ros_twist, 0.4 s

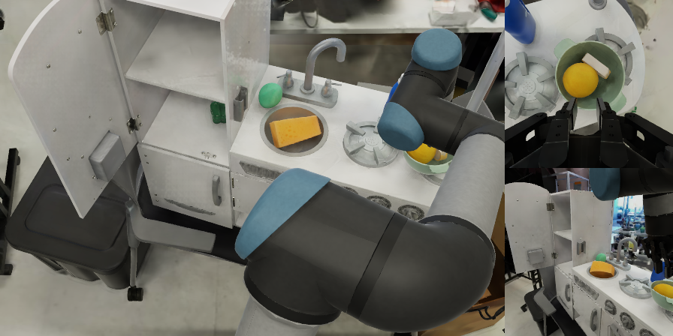R 720 -250 235, 16 -19 -97, -55 -83 8, 24. Camera -8 61 1138, 57 3 -82, 6 -100 0

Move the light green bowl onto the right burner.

twist: {linear: {x: -0.015, y: -0.064, z: -0.004}, angular: {x: 0.03, y: -0.02, z: 0.00}}
gripper: {position: 0.024}
